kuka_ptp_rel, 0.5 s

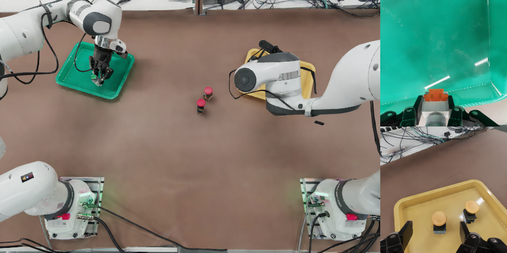R joints 63 13 -23 -129 -64 129 130, 510 -287 168, 57 -49 -66, -65 -76 0, 68. L joints 29 66 -60 -83 58 74 -3, 534 481 50, -50 41 -76, -63 -78 -1, 36. Camera -12 32 936, 33 2 -95, 0 -100 -2

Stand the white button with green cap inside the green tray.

R: GRIP(68.7)
L: PTP_REL {A1 -0.99, A2 0.44, A3 1.83, A4 0.32, A5 -0.28, A6 1.57, A7 0.14}
L: GRIP(0.2)
